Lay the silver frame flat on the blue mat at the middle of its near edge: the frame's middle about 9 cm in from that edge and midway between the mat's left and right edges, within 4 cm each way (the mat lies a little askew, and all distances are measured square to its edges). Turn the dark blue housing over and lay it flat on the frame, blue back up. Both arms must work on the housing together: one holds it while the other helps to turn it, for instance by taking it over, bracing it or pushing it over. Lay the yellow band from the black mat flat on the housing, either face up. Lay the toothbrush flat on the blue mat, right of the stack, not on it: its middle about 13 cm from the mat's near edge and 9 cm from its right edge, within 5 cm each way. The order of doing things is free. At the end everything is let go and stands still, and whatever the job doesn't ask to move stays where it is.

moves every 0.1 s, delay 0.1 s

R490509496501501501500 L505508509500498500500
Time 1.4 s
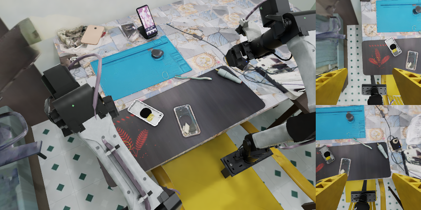C558 R572635387486589544589492545094 L445627324482588544588493548094

R480519492502502502500 L511516518501495500500
R473525487503502503500 L515522524502492500500
R475524485505505503500 L515522522502488500500
R477524485505506503500 L514521520502486501500
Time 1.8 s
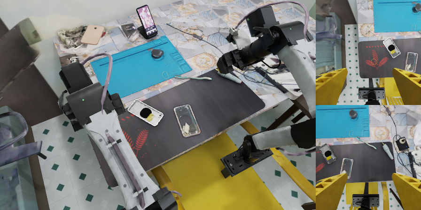C558 R563644385483588545588493548094 L450635332483589543587493549094

R486515490504507503500 L507512513503488501500
R487516492503507503500 L506513513503487502500
R483519493505507503500 L507516517503487502500
R478526489505506503500 L512522520503488501500
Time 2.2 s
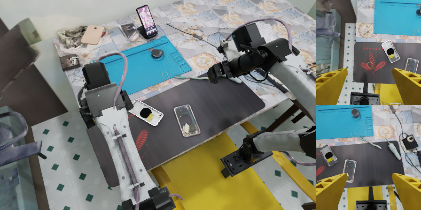C558 R556653381482586548589494545094 L455642338479588543583493556094

R486518491503506502500 L506517514502489501500
R488518493504507503500 L505520515501488501500
R485519494506507504500 L506522519502488501500
R481526490505506503500 L510527522502488501500
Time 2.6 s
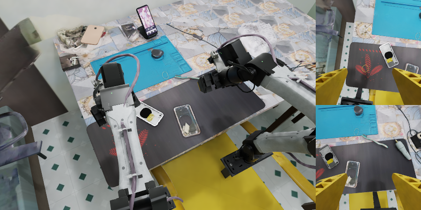C558 R549662378480584551590495543094 L458649344475587543578492562094

R488518493504506502500 L506522514501489501500
R488518495504507503500 L506521515501489501500
R485521496505507504500 L506522519502488502500
R481528492505506503500 L509528522502488502500
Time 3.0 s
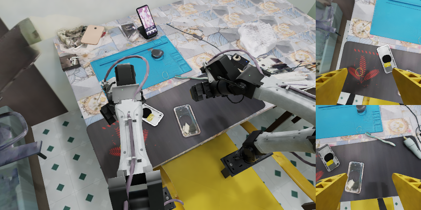C558 R543671375479582554591497541094 L462657351472586542573491567094

R488522494504506502500 L506523514501490501500
R489523495503507501500 L505521514501489501500
R486525496505507502500 L506522518503489502500
R481532494505506502500 L509528522503489502500
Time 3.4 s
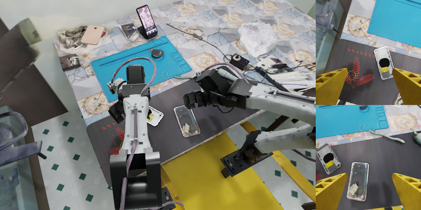C558 R537680372478579557592498538094 L466666356469586540568491573094

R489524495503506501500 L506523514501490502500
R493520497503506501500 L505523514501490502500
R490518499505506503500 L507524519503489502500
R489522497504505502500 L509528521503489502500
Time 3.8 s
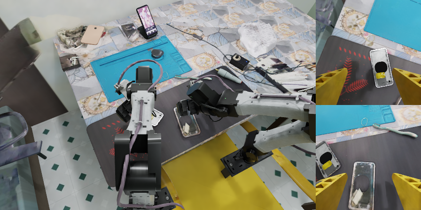C558 R532688370478577560593500536094 L469675362466586537562491578094

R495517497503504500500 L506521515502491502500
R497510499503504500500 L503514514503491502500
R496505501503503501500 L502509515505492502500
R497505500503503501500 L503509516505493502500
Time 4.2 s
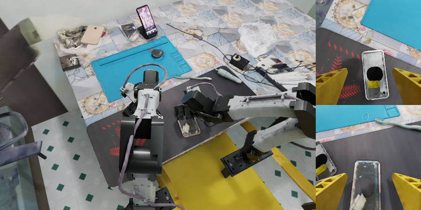C558 R530694369479577561594499534094 L472685364463587534556492582094

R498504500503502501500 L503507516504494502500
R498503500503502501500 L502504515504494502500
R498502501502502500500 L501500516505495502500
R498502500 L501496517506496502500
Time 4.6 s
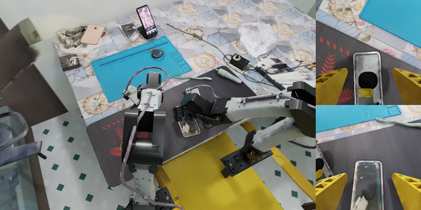C558 R529696369479576561594500533094 L473690365462587531553493585094

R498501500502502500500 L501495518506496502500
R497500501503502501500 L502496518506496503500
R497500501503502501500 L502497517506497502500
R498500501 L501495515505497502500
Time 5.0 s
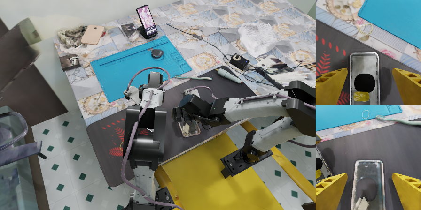C558 R529697369479576562595500532094 L474692367461587531551492586094

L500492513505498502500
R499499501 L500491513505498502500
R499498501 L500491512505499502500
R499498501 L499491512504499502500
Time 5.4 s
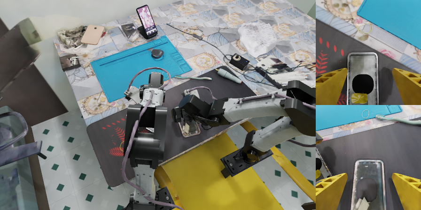C558 R529697368479576562595500532094 L474692367461586531550492586094

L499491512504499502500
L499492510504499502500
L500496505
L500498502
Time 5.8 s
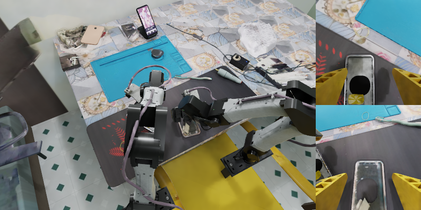C558 R529697369480575563595499531094 L474690370459585534550490586094

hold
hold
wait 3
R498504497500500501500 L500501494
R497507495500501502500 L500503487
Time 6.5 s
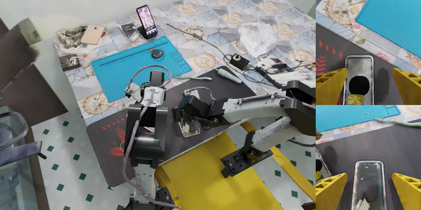C558 R528697369479574564595500531094 L474690370458584535549489586094

R499511495499501499500 L500504479500500500500
R501514498498502496500 L500505471500500500500
R501512500498501496500 L500500476
R500509501499501497500 L499497483
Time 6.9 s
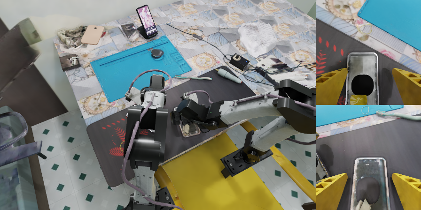C558 R529702367483577562595497530094 L474693365458584535550489586094

R498505502499501498500 L499499488500500500500
R497505502499500498500 L499502489498500500500
R496504502500500498500 L499505490497500500500
R495502503500500499500 L499509490496500500500
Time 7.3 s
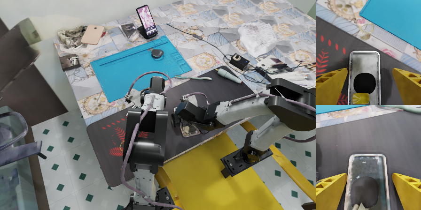C558 R530705367486577562595493530094 L474693365458584535549488586094

R495505502498500498500 L499512490495500500500
R495507501497500497500 L499516490494500500500
R496507500497499497500 L499518490494500501500
R498507499497499497500 L499517491494500500500
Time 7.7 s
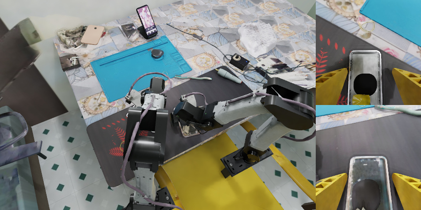C558 R528705368487577563596493528094 L474695364458585533550491586094

R499507498497498497500 L499515492494500500500
R499507498497498497500 L499515493495500500500
R500507497497498497472 L500510494496501500500
R500507498497498497472 L500509494496501500500
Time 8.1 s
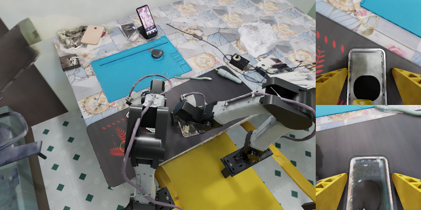C558 R528705368487576563596493528079 L474698364457585531550494587094

R500507497496498497487 L500509494496500499500
R500507497496498497488 L500509494497500499500
R499507497496498498488 L501509494497501499500
R499506497496498498488 L501509493497501499500
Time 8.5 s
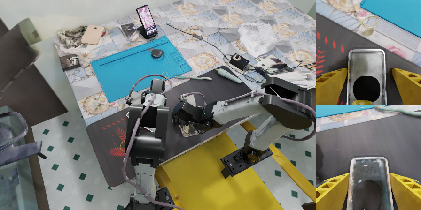C558 R528705368487576563596493528078 L474698364457585530550494587094

R500507497496498498490 L501508493497501499468
R499506497496498498490 L501508493497501499468
R500507497496498498490 L501508493497501498485
R499506497496498498490 L501508493497501498487
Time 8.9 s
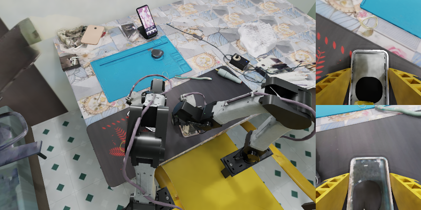C558 R528705368487576563596493528078 L474698364456585531550494587075

R500507497496498498490 L502508493497501498487
R499507497496498498490 L502508493497501499487
R500497497498498502490 L502507493497501499490
R500487497499498505490 L502507493497501499490
R500474497501498510490 L501507494497500499490
R499463498504498514490 L501507493497500499490
R497465501504499513490 L501507494497500499490
